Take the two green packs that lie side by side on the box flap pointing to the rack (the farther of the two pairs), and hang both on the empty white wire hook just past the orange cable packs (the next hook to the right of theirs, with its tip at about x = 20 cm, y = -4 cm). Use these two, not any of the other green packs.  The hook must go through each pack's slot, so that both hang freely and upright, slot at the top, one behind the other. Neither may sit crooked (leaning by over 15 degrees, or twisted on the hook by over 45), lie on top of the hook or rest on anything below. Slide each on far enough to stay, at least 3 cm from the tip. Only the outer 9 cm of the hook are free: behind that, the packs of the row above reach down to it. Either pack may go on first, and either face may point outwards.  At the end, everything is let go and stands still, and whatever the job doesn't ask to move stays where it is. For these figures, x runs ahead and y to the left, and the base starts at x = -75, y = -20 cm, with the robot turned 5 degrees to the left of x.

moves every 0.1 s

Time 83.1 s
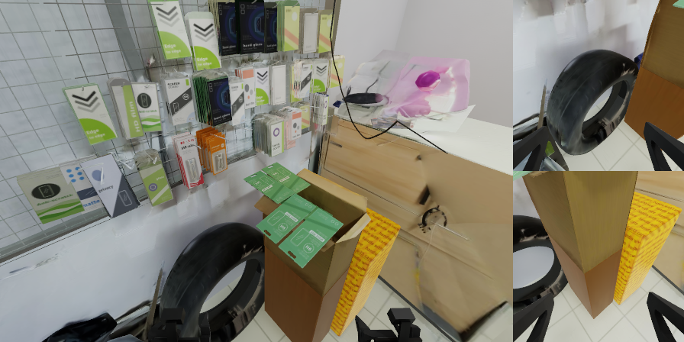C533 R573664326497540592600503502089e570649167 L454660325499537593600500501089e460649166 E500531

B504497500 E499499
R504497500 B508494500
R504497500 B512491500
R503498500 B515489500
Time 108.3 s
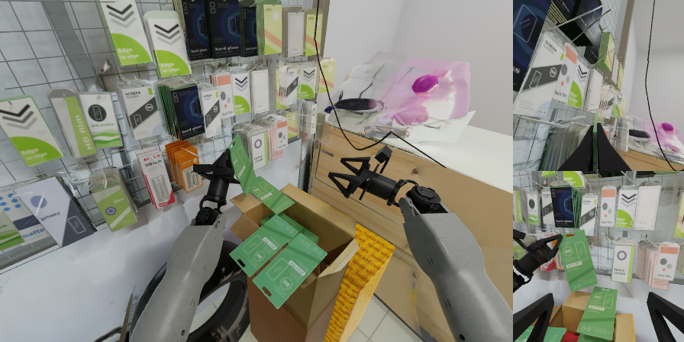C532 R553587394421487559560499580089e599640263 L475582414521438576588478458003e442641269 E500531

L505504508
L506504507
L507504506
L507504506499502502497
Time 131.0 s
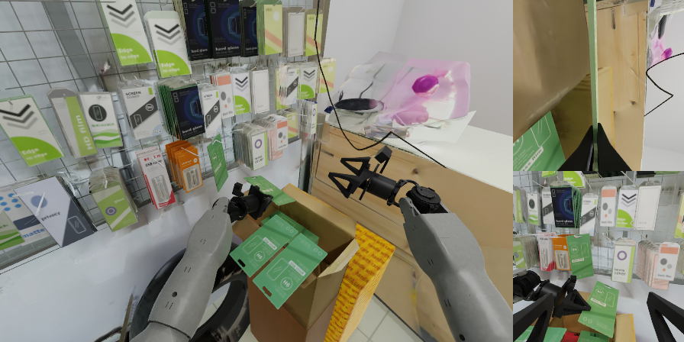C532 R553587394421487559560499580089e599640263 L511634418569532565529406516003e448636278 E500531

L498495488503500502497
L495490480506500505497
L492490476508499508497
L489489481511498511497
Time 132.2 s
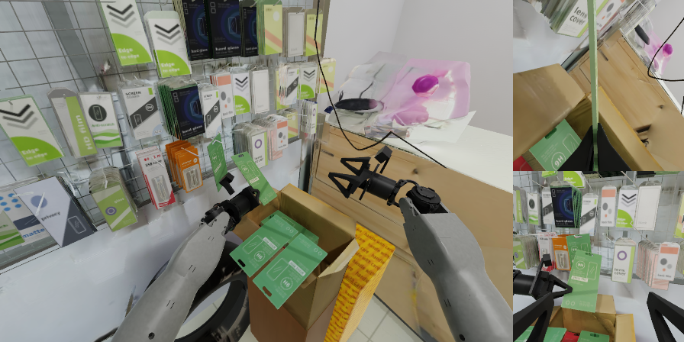C532 R554587394421487559560499580089e599640263 L498621410549520585567429478003e429638268 E500531

L486490497514497513497e486499493
L488491497514497513497
L488491497514498513497
L486494498514497513497
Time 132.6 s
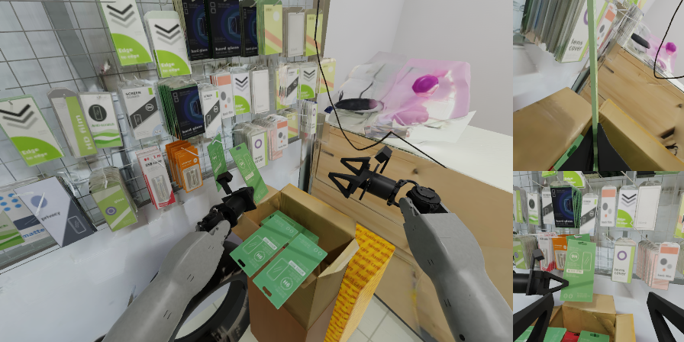C532 R554587394421487559560499580089e599640263 L493618410542511590580448469003e423637266 E500531

L485495500514497512497
L485500501513497512497
L485504502513497513497
L483507504512497512497
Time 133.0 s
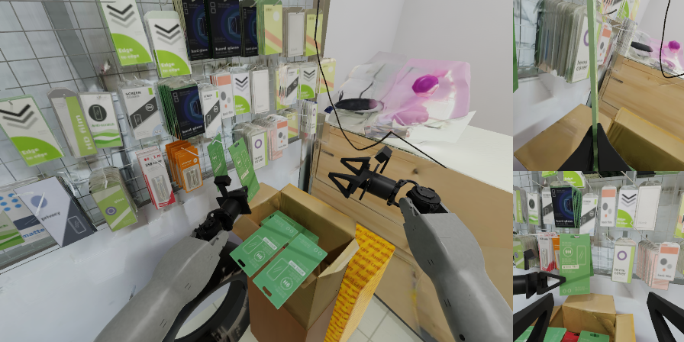C532 R554587394421487559560499580089e599640263 L488617410537500593588469465003e417635264 E500531

L482507507510498510497
L487503506507499507497
L491499506504499504497
L493498506503499502497e502500502
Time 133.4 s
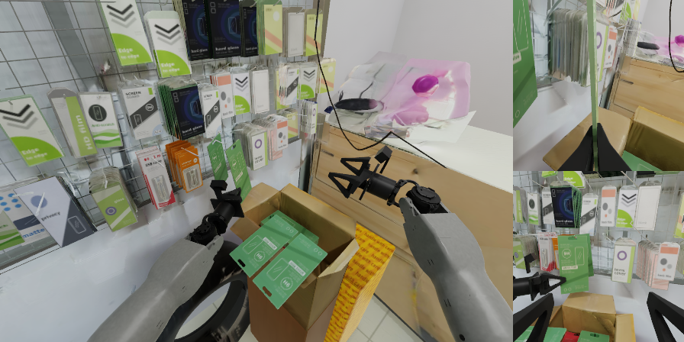C532 R553587394421487559560499580089e599640263 L482620412535496593591480464003e415634264 E500531

L495498506
L496501505501500501497
L495501505
L496498505502500501497
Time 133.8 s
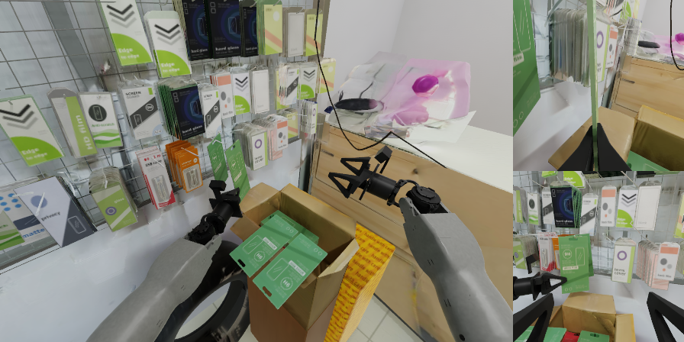C532 R553587394421487559560499580089e599640263 L481621414536495593592482464003e415634264 E500531

L496497506
L498498504
L500498501
L501498500
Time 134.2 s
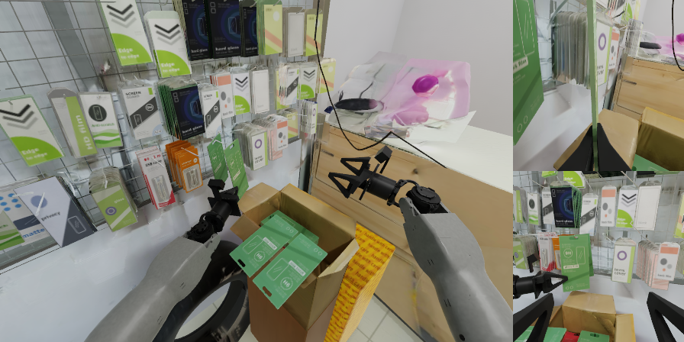C532 R553587394421487559560499580089e599640263 L480620415536495593592483464003e415633265 E500531

L501498500
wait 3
L498495502
L495491503
L493492504
L492494504
L494498502
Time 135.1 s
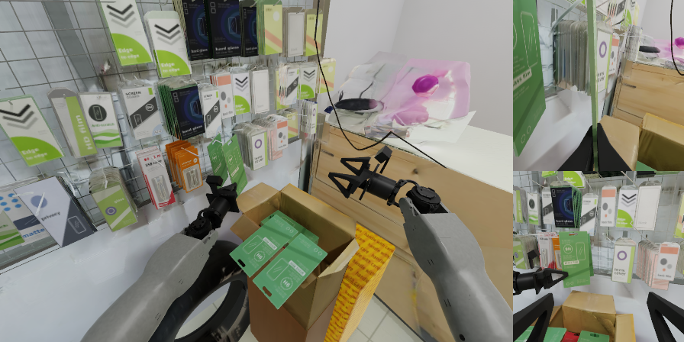C532 R553587394421487559560499580089e599640263 L478617416536493593592483463003e414632266 E500531

L497500501
hold
hold
hold
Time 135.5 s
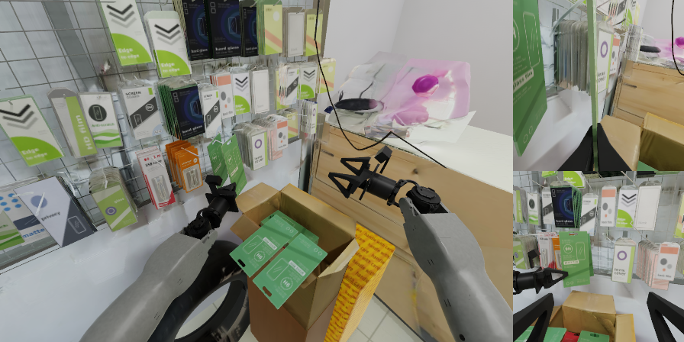C532 R553587394421487559560499580089e599640263 L478617416536493593592483464003e414632266 E500531

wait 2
L498503501
L496505502
L496504502
L498501501
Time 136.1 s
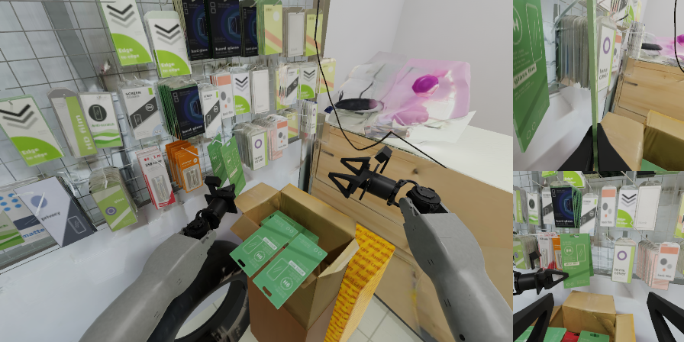C532 R553587394421487559560499580089e599640263 L477619417536494593592483464003e414632266 E500531

hold
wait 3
L496499502
L491499506
L489500508
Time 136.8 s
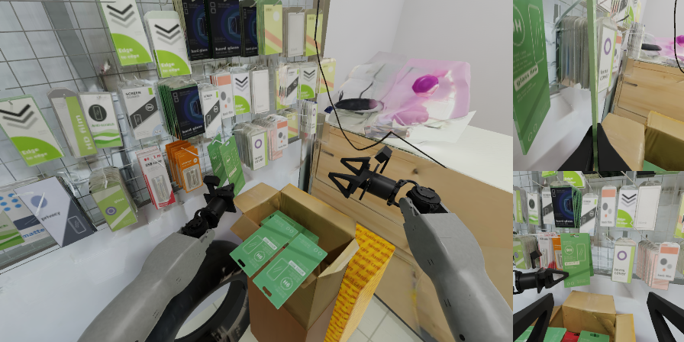C532 R553587394421487559560499580089e599640263 L475619418536494593591483463003e414632267 E500531

L490500508
L492503507
L492506507
L489506510501499502497
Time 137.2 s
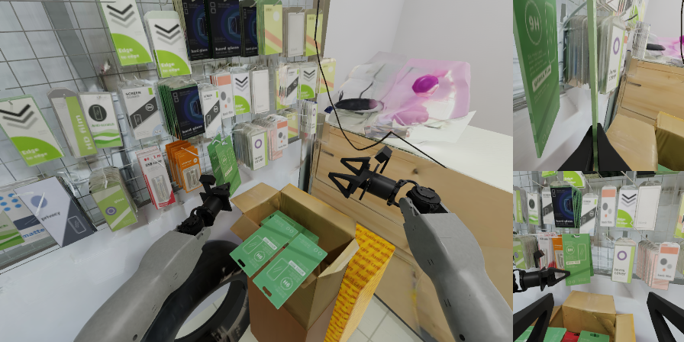C532 R553587394421487559560499580089e599640263 L472620421536494593592484464003e413631268 E500531

L489504510501499503497
L491501509
L495500505
L496501504501500502497
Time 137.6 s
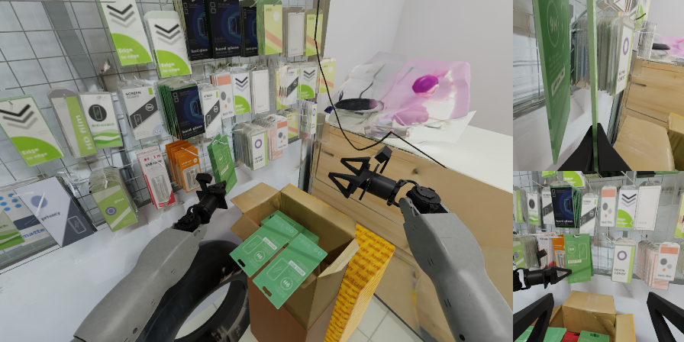C532 R553587394421487559560499580089e599640263 L468620424535494593592486464003e413630270 E500531

L495502504
L494502505501499502497
L494501505
L494502505501499502497
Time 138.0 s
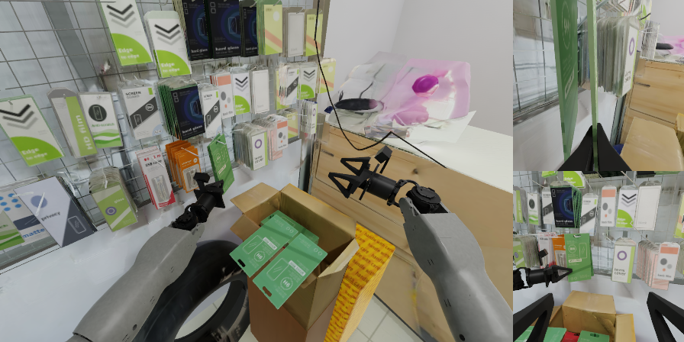C532 R553587394421487559560499580089e599640263 L466620426534493594593488465003e413629271 E500531

L496502503
L499501502
hold
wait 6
L500500500500500500514
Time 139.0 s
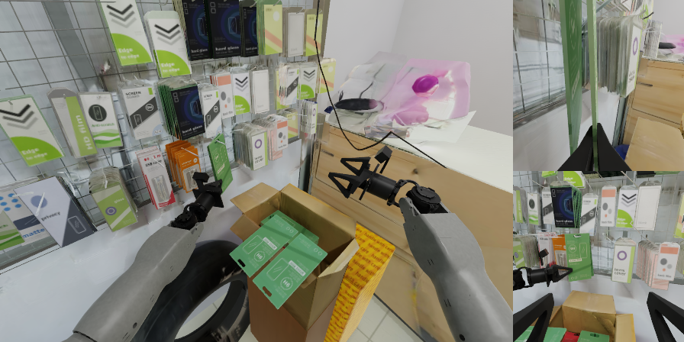C532 R553587394421487559560499580089e599640263 L464621427534493594593489466003e413628271 E500531

L500500500500500500509
L500500500500500500508
hold
hold
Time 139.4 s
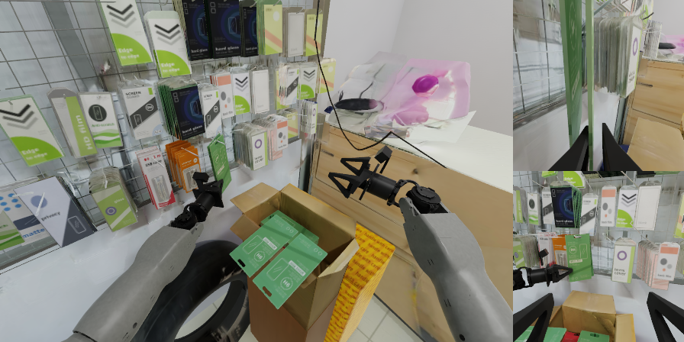C532 R553587394421487559560499580089e599640263 L464620427534493594593489466012e413628271 E500531

hold
L499501496
L498501493
L494503486
L492505479
L492508470499500500507
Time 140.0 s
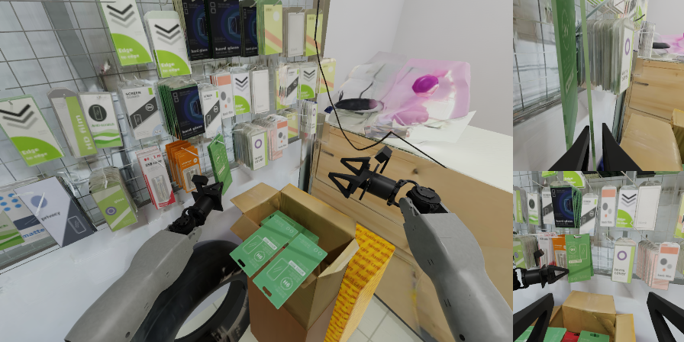C532 R553587394421487559560499580089e599640263 L464620421535492593593490464013e410629267 E500531

L492509466499500500507
L496507475499500500505
L498507479499500500518
L500504480499499500518
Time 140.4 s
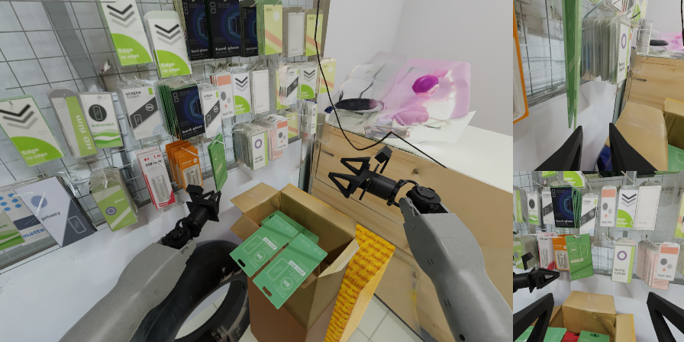C532 R553587394421487559560499580089e599640263 L463622412535493593593490464029e404631259 E500531

L502500479500500500511
L500504482
L498505486e498505486
L498504489e500505488
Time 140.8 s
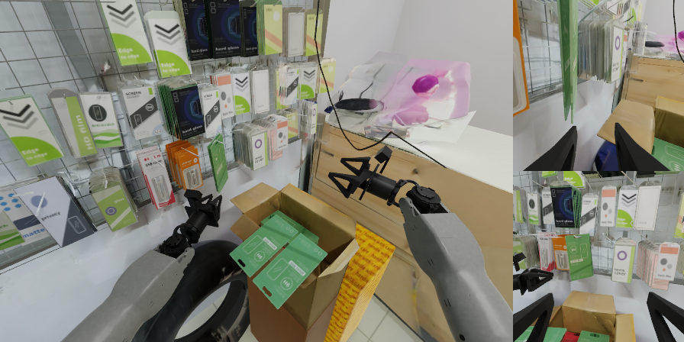C532 R553587394421487559560499580089e599640263 L462622406535492593593490464035e402632254 E500531

L500503490499500500505
L501503490499500500505
L501503490
L500504491
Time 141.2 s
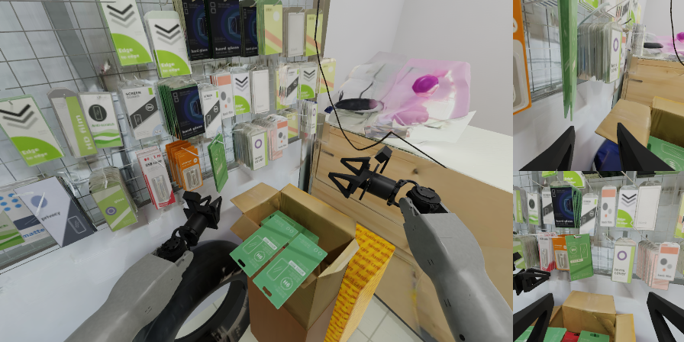C532 R553587394421487559560499580089e599640263 L463621403535492593593490464039e401632252 E500531

L500504492
L500503495
L499503497
L499502499
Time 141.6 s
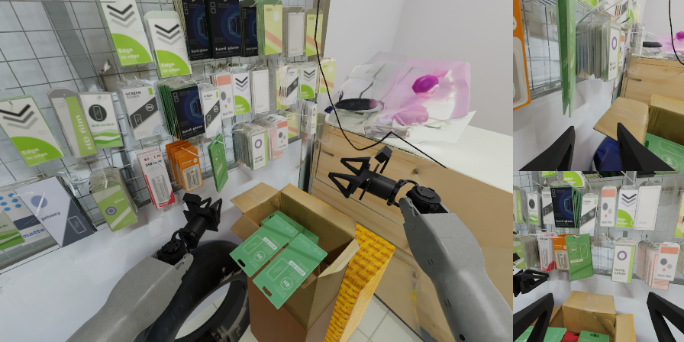C532 R553587394421487559560499580089e599640263 L463622401535492593593490464039e401632250 E500531

L499502499
L499502499
hold
hold
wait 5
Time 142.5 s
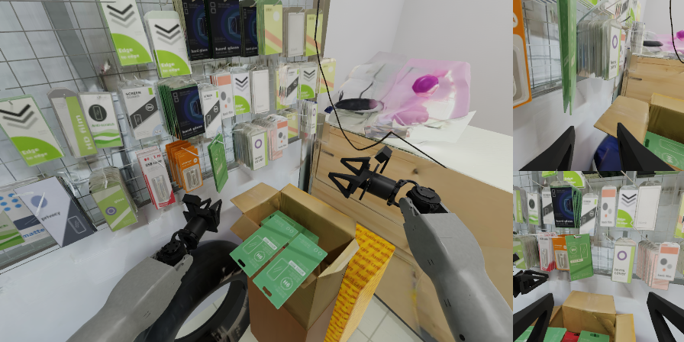C532 R553587394421487559560499580089e599640263 L463622401535493593593490464039e401633250 E500531

hold
hold
hold
hold
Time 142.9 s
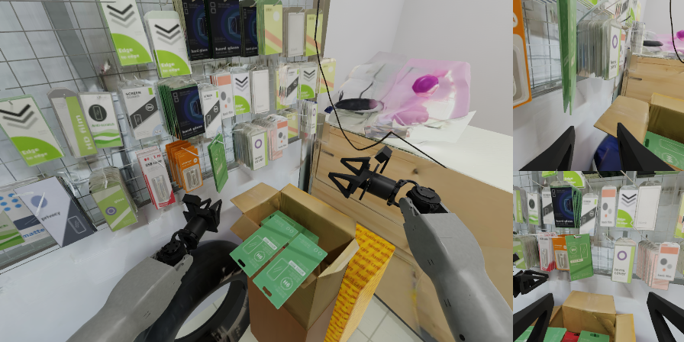C532 R553587394421487559560499580089e599640263 L463622401535493593593490464039e401633250 E500531

hold
hold
hold
hold
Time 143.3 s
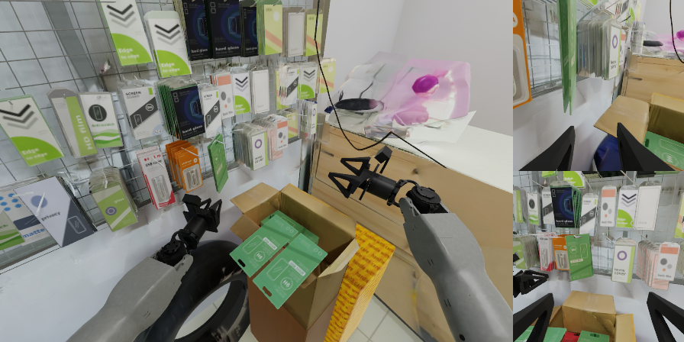C532 R553587394421487559560499580089e599640263 L463622401535493593593490464039e401633250 E500531

hold
hold
hold
hold
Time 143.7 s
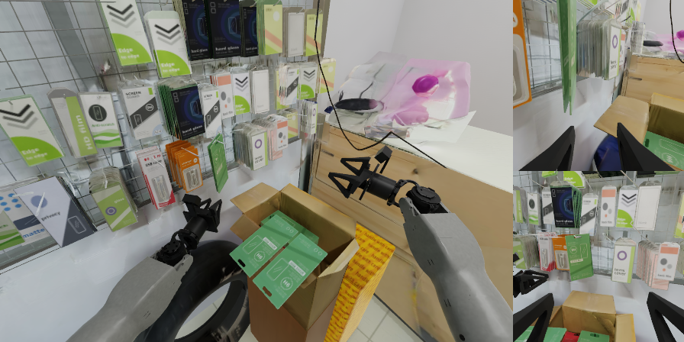C532 R553587394421487559560499580089e599640263 L463622401535493593593490464039e401633250 E500531

done
